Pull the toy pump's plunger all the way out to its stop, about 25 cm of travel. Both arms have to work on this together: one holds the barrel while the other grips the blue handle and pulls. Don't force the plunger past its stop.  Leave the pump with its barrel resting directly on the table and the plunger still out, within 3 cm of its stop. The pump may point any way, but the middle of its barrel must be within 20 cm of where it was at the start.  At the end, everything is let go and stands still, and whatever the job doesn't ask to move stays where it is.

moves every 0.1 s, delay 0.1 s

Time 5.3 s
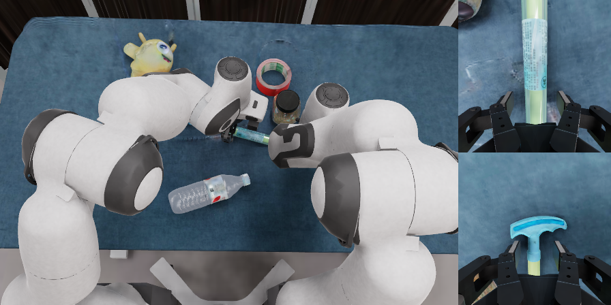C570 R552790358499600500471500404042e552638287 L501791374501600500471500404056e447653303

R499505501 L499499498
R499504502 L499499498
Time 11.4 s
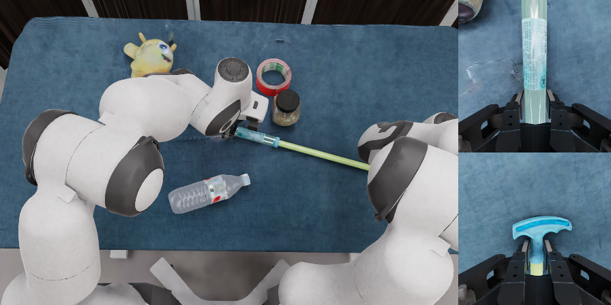C570 R612791341500600500471500404018e570639285 L501791374501600500471501404027e447653303

R499497498
R499497498
R499497498
R500497500499500500525 L500499500500500501529
R501496501499500500525 L501499501500500501529
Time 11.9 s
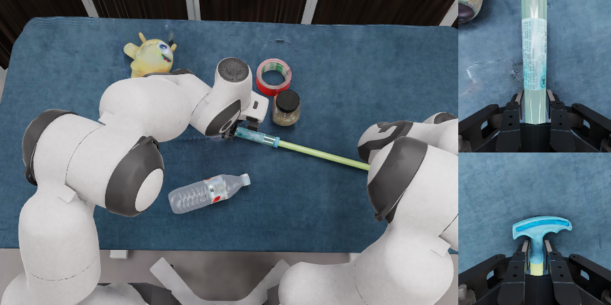C570 R612791341500600500471500404018e570639285 L501791374501600500471501404027e447653303

R501495501499500500525 L501498501500500500529
R501495501499500500515 L503497500499500500521
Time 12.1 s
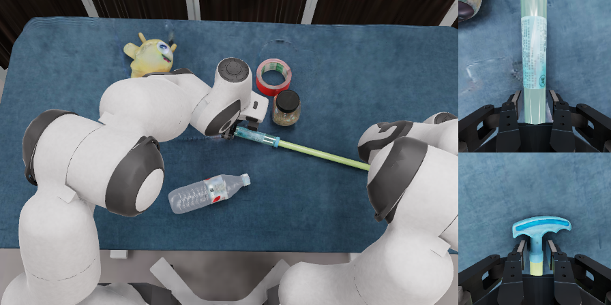C570 R613791341500600501471501404039e570639284 L500791375500600501471501404047e447653303

R499490500 L506490499499500499509
R498485500 L508483498
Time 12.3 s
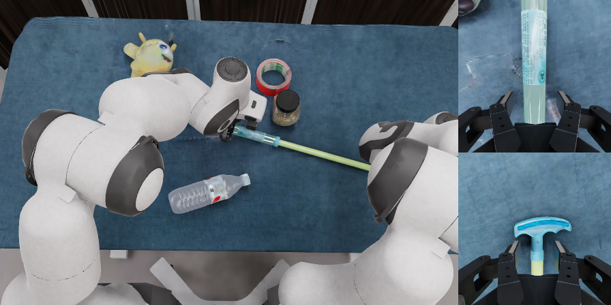C570 R613790341500600501471501404042e570638284 L499792375500600501471501404056e447653303

R498469500 L508465498
R498454499 L508448497
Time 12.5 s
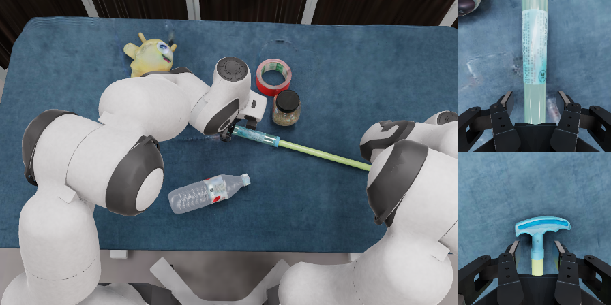C570 R613788341500600501470501405042e569637281 L499790375499600501471501404056e447652302

R498442499499499500540 L508433496499501499529
R498435499499499499540 L508426494499501498529
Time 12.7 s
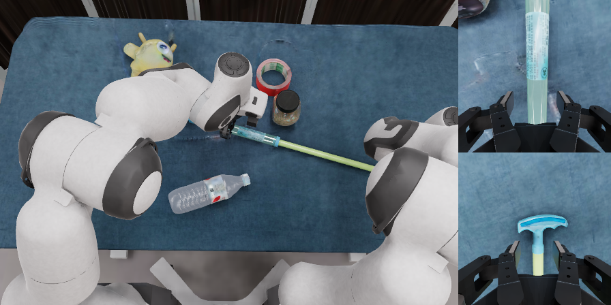C570 R613780342499600501469501405043e567635276 L499784376498600502471501404057e446649299

R497444498499498499540 L508434492498501497528
R496455497498498498529 L508446490498501497516
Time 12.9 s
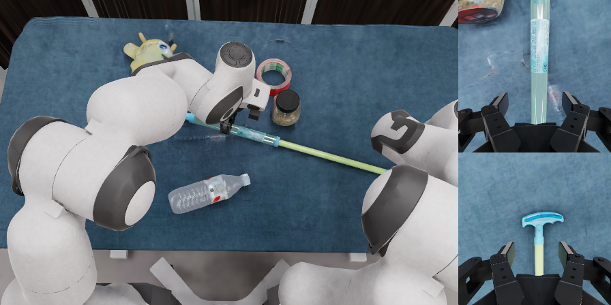C570 R613771342498600502469502405068e564632269 L499773377497600503472502404082e445646295

R496475496497498498517 L507467489497502496500
R497490496497498498500 L508483489497502496500
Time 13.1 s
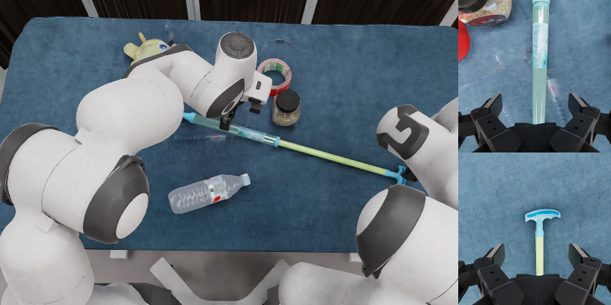C570 R613764342498600503470502405085e561631264 L499767377497600503473502404085e444643292

R498501496496498498500 L508494489496502496500
R498505496496498498500 L509497489496502496500
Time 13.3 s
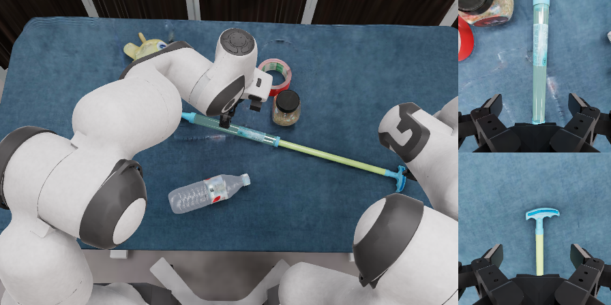C570 R613763342498600503470503405085e561630262 L499766377497600503473502404085e443642291

R498505496496498498500 L509497489496503496500
R499505497496499498500 L510497490496503496500
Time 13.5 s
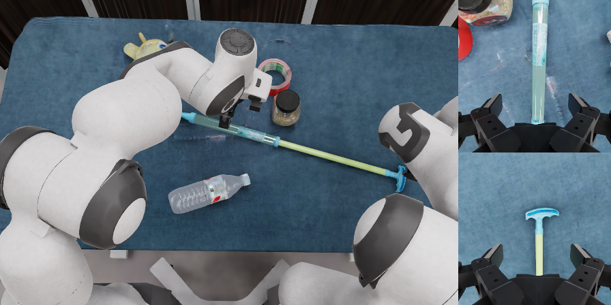C570 R613763342499600502470502405085e561630262 L499766376497600503473502404085e443642291

R499505498497499499500 L508497492497502496500
R499504499 L505497495498501497500
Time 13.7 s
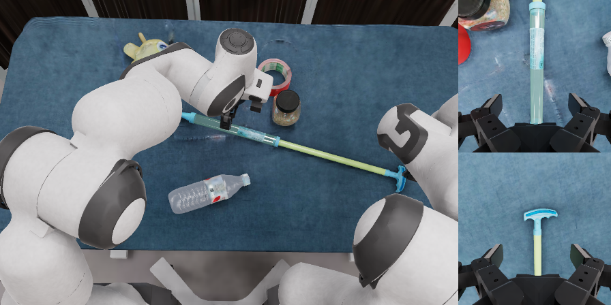C570 R612763341500600501470501405085e561630262 L501766375499600501471500404085e443642291

R501504499 L502497497
R502504500 L499497498
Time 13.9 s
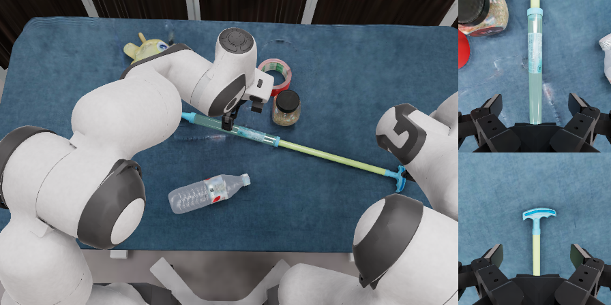C570 R612763341500600500471500404085e561631262 L501766375501600500471500404085e443642291

R502503500 L499498499
R501502501 L499498499
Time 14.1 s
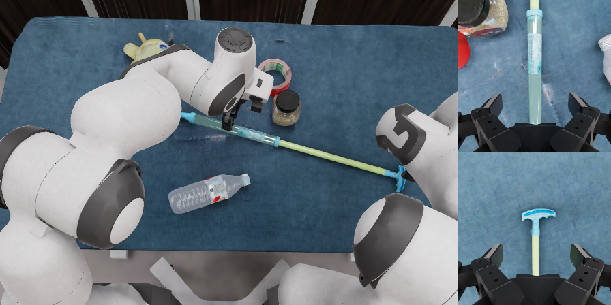C570 R612764341499600500471499404085e561631263 L501765375501600499471500404085e443642291

R501501502 L499498499
R501500503 L499499499
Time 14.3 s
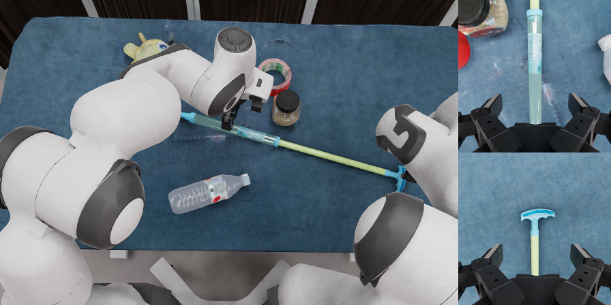C570 R612764341499600499471499404085e561631263 L501765375501600499471500404085e443642291

R502499503
R502499503
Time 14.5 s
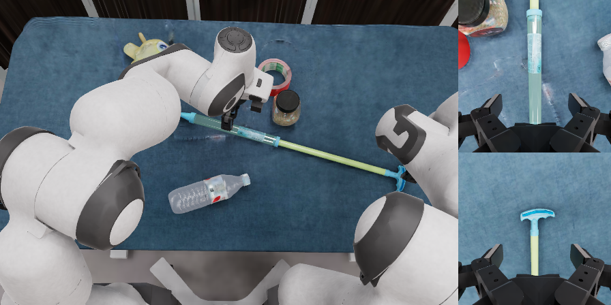C570 R612764340499600499471499404085e561631263 L501765374501600500471500404085e443642290

R502499503
R501499502
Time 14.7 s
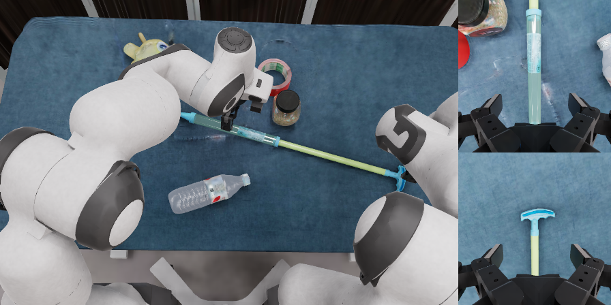C570 R612764341499600499471499404085e561631263 L501765374501600500471500404085e443642290

R501500502
hold
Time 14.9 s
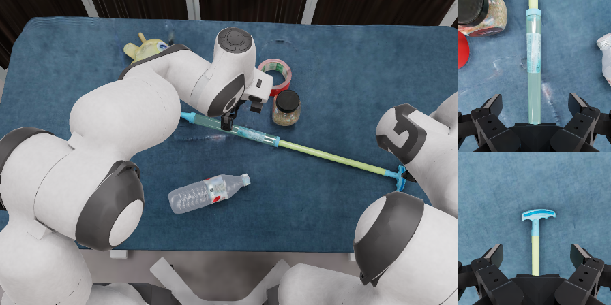C570 R612764341500600500471499404085e561631263 L501765374501600500471500404085e443642290

hold
hold
